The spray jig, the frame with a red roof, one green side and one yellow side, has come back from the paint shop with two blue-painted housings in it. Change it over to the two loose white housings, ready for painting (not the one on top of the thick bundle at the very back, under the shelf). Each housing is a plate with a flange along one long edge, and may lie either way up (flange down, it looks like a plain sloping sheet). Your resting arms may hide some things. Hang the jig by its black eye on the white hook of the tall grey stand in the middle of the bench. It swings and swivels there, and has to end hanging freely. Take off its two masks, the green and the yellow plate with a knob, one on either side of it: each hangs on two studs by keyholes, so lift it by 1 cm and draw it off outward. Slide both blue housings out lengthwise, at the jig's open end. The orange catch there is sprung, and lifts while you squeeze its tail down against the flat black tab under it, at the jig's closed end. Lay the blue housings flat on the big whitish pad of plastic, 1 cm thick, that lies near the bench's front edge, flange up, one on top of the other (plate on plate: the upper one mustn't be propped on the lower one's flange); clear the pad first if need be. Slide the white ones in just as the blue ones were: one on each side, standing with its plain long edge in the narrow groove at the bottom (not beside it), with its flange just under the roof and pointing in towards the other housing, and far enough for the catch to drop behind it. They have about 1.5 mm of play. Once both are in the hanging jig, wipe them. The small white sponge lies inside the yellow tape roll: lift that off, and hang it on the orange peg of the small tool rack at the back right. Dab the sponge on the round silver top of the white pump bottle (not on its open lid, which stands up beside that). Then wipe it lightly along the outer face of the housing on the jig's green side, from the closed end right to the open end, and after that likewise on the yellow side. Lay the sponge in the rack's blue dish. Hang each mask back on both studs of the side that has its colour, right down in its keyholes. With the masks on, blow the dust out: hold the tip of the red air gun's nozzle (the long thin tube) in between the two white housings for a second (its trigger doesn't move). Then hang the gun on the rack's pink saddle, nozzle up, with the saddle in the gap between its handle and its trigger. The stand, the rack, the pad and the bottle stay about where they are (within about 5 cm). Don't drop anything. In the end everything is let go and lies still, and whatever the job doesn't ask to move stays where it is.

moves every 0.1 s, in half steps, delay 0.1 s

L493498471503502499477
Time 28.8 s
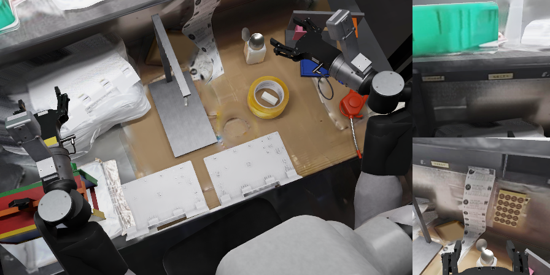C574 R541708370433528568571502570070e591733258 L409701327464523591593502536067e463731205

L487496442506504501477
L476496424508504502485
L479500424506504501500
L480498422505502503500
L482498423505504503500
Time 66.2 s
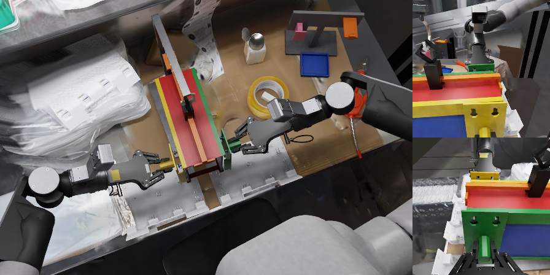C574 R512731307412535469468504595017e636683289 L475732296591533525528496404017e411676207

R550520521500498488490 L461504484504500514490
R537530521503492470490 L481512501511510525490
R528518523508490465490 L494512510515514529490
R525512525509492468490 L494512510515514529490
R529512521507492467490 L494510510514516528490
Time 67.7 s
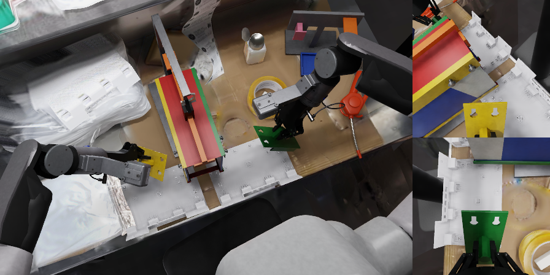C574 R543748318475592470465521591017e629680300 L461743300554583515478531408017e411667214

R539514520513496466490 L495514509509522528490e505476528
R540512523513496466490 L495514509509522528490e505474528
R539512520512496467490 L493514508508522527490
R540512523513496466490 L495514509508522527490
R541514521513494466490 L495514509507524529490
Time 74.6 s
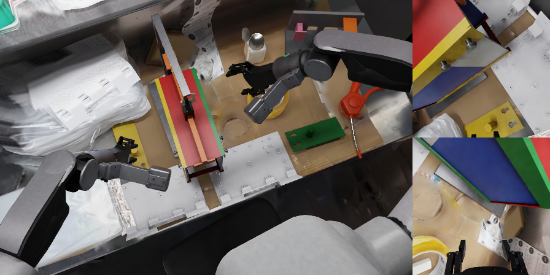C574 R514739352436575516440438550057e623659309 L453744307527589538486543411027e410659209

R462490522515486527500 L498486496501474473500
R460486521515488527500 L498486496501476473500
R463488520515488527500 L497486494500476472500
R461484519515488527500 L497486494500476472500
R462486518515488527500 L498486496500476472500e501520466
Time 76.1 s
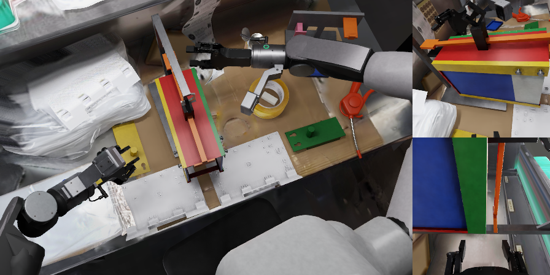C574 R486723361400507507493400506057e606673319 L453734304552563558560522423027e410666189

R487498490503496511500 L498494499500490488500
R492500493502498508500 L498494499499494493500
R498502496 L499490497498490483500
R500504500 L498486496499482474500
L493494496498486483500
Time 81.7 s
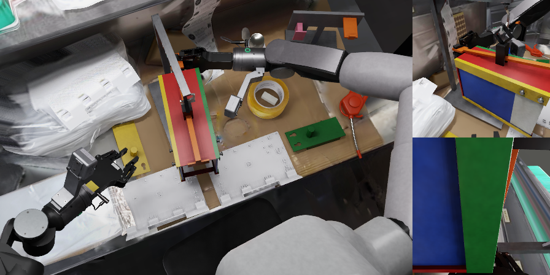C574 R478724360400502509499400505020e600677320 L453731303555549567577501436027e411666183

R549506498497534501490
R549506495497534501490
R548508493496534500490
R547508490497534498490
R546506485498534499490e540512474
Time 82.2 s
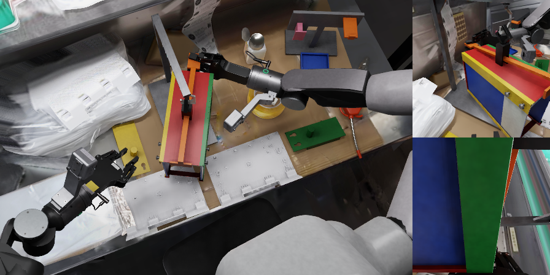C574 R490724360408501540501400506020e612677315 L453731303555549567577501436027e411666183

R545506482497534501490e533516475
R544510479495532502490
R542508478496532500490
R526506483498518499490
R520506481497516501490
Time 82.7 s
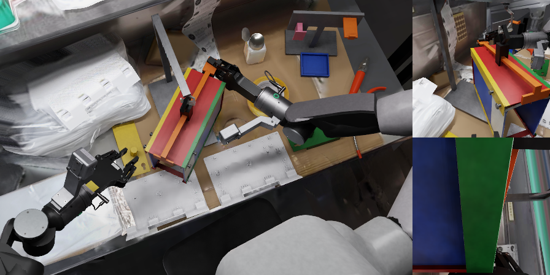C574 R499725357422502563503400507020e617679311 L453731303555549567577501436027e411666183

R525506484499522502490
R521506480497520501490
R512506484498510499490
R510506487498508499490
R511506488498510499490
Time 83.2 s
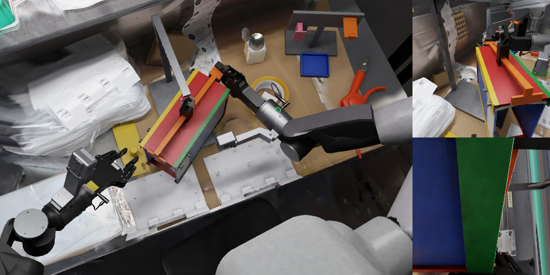C574 R504725355432501574504400506020e617682310 L453731303555549567577501436027e411666183

R511506485497510501490
R511506485498510499490
R511504485500510500490
R510506487497510501490
R506506490497506501490
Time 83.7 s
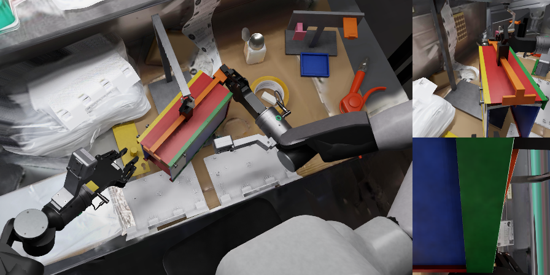C574 R507725353440502580505400506020e616685310 L453731303555549567577501436027e411666183

R502504492
R502504497
R502504497
R502504497
R502504497
R502504497
R502504497
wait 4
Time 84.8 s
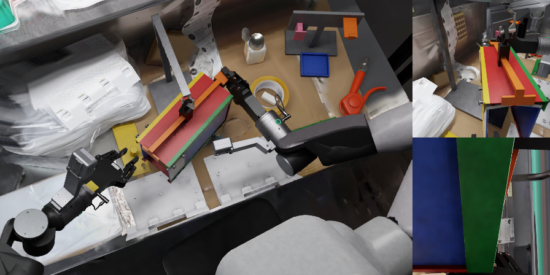C574 R507725352440502580506400506020e616686310 L453731303555549568577501437027e411667185

L511502509
L525504517
L532512521
L529514521
L521516519
L513512510
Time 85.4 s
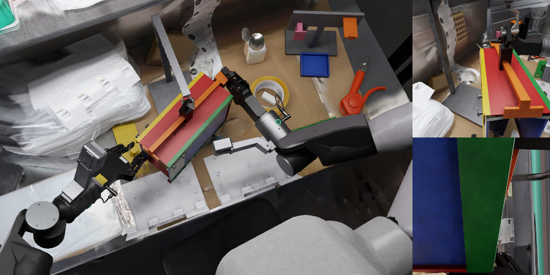C574 R507725352441502580506400506020e616686310 L458733308555549568577501437027e410668188

L512510507
L511510509
L513510510
L513510510
L513508510
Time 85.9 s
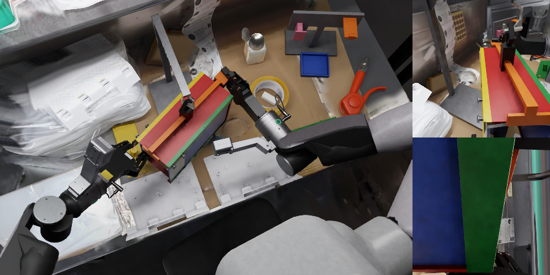C574 R507725352441502580506400506020e616686310 L460735310555549568577501437027e410669192

L511508509
L509508505
L506504501
L504502500
hold
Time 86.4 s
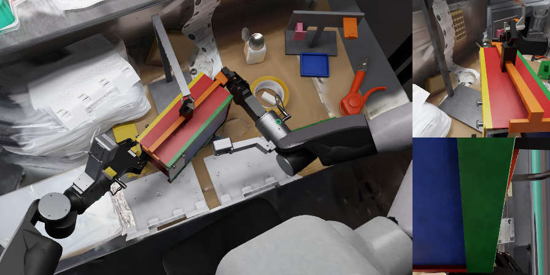C574 R507725352441502580506400506020e616686310 L462736311555549567577501436027e410670194

hold
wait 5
L500500500499500502473
L500500500499498502473
L500498500500500500485
hold
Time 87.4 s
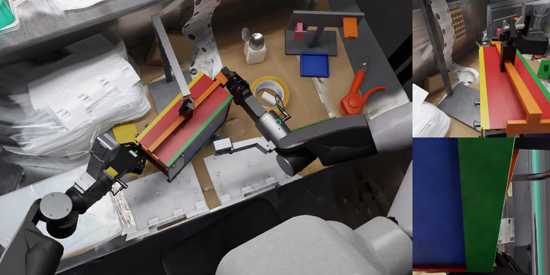C574 R507725352441502580506400506020e616686310 L462736311555550567577501437004e410670194

hold
hold
L487496486
L474494469
L461492455
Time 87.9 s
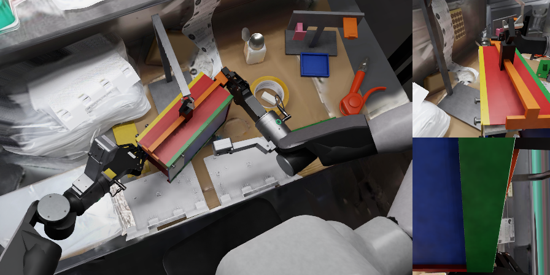C574 R507725352441502580506400506020e616686310 L459736308555550567577500436004e410669191

L454492447
L452492443
L471494465
L471494465
L462492453
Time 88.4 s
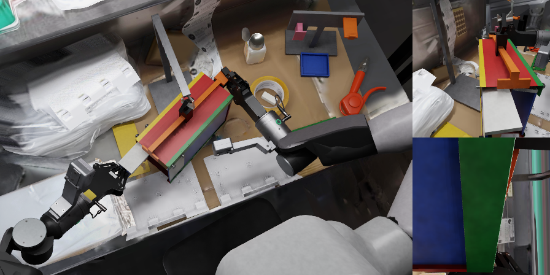C574 R507725352441502580506400506020e616686310 L449734296555550567577500436004e413666178

L452494443
L470496467
L469496466
L462494453
L449494444
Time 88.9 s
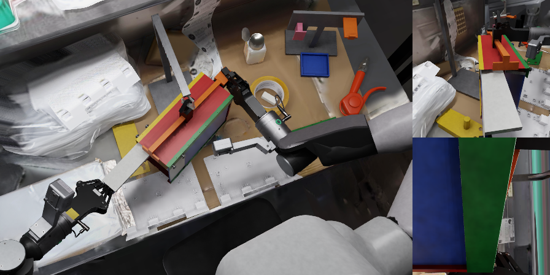C574 R507726352441502580506400506020e616686310 L440733284555550567577500436004e416663170

L469496466
L469496466
L460494452
L450494442
L469496466
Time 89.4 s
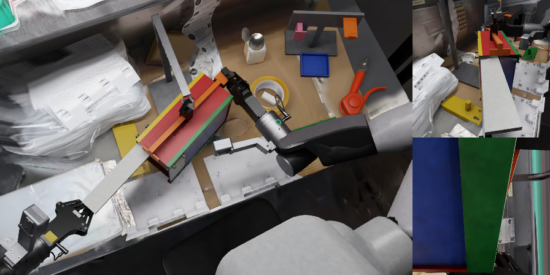C574 R507726352441502580506400506020e616686310 L431732274555550567577500436004e420662163

L469496466
L461494455
L449494444
L469496466
L480504486495488488497
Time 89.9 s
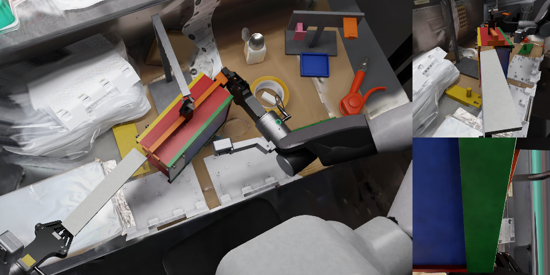C574 R507726352441502580506400506020e616686310 L422731264555550567577500437004e422660159

L488510493491482476497
L484520488486480472497
L485522489487480470497
L485522489489480471497
L486522488487480470497
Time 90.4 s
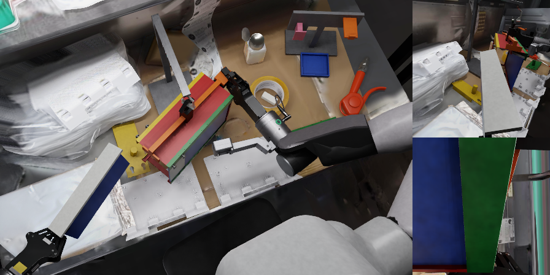C574 R507726352441502580506400506020e616686310 L418734263553542573585476453004e422660159

L488522489487482470497
L487522490489482471497
L487524490490482469497
L488524489488482468497
L488524489488482468497
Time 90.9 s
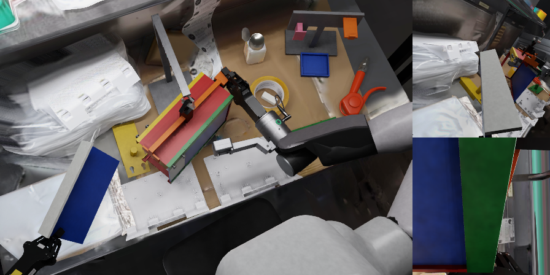C574 R507726352441502580506400506020e616686310 L414739261550535579581448471004e420661162

L488522489490482469497
L488524489490482469497
L488524489491482467497
L491524488491482467497
L492524486491482467497
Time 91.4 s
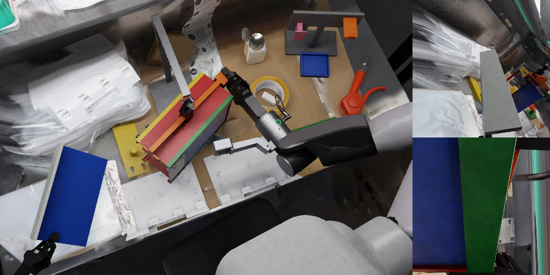C574 R507726352441502580506400506020e616686310 L409743259544527585566425489004e418663166

L492522486493482468497
L490522485493482468497
L491520483493482468497
L492518482493482468497
L493514480493480468497
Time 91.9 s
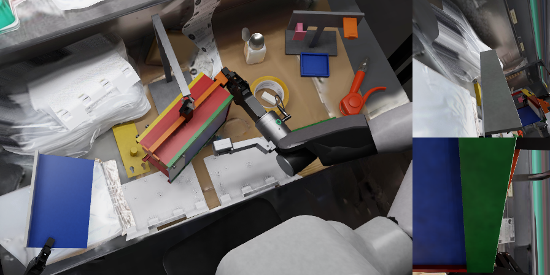C574 R507726352441502580506400506020e616686310 L405747256535521591542410504004e417665168

L493514480494480469497
L495510481494480469497
L495510481493480468497
L493506484493478468497
L493506484492478470497
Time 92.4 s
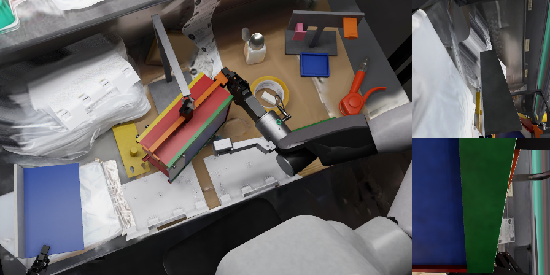C574 R507726352441502580506400506020e616686310 L402750251520518596511402516004e417664167

L493504484492478470497
L493502484492478470497
L497508489496488482497
L503514495501498494497
L504518500
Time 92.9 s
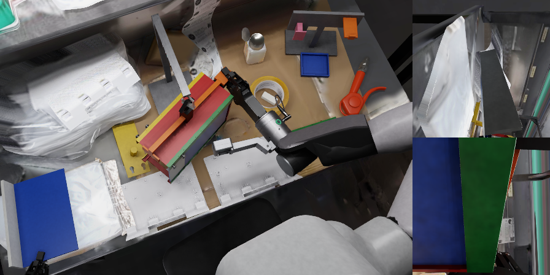C574 R507726352441502580506400506020e616686310 L400752249512519597493402520004e418663165

L504512500
L503510499
L500512500
L502516501
L503516499
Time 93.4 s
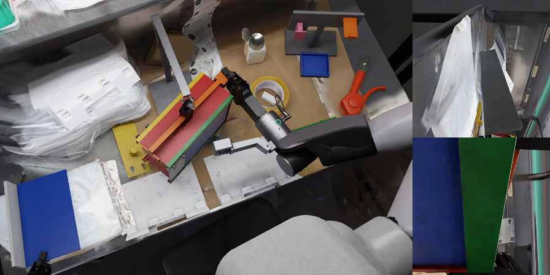C574 R507726352441502580506400506020e616686310 L400755249512519597493402520004e417666168

L502508501
hold
hold
hold
hold
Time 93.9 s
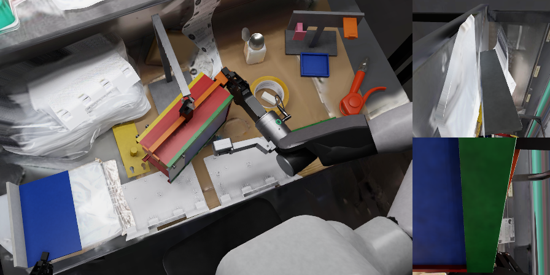C574 R507726352441502580506400506020e616686310 L400756249512519597493402520004e416667169

L503512499490504497518
L501526498482510495518
L499526497480512495513
L497526498481512496500
L507512472490506497500
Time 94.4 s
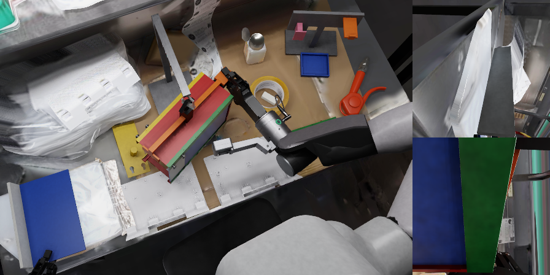C574 R507726352441502580506400506020e616686310 L401762248521532592491406534020e417666169

L515504444
L515504453
L525488489505510507500
L537468516514522515500
L538466531516526521500
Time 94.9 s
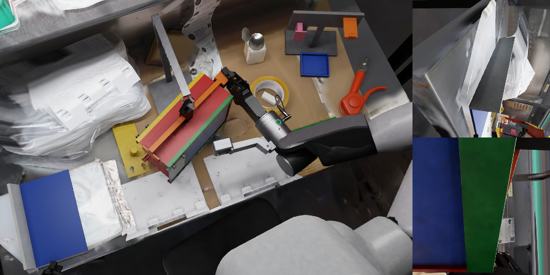C574 R507726352441502580506400506020e616686310 L407760242527530592499405531020e417665167

L536472539515524522500
L538476542514522524500
L540480543512522523500
L542482544511522525500
L542484544512522528500
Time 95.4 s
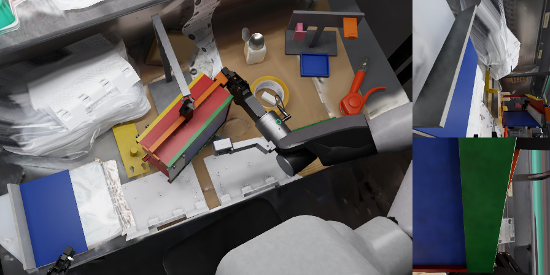C574 R507726352441502580506400506020e616686310 L418755253541528587529406517020e417665167

L544482544513522526500
L543482543511520525500
L545480542512520528500
L548478541512520528500
L545476539512520528500
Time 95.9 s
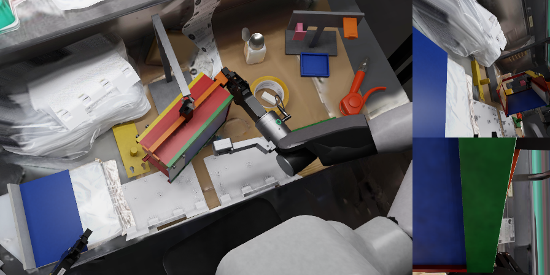C574 R507726352441502580506400506020e616686310 L429752263549531581553415500020e417664167

L545476539512520528500
L544474536514518528500
L547474534514518528500
L547474534512520528500
L547472534513520526500
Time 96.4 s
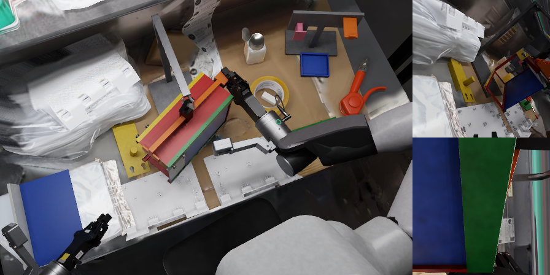C574 R507726352441502580506400506020e616686310 L439747271554536576570431483020e417663167

L546470533515518527500
L548472529515518527500
L548470529515518527500
L548470529514518528500
L550470529515518529500
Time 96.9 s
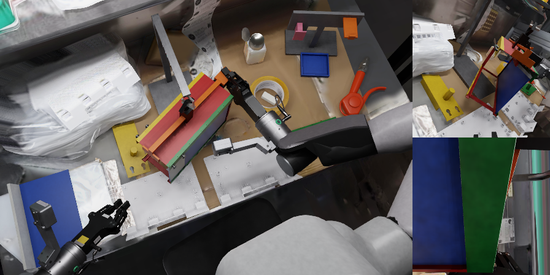C574 R507726352441502580506400506020e616686310 L451741278556542572581454464020e417663167

L551470527516518528500
L551470527515518527500
L550470526515518527500
L532480516510512515500
L528484511509510512500
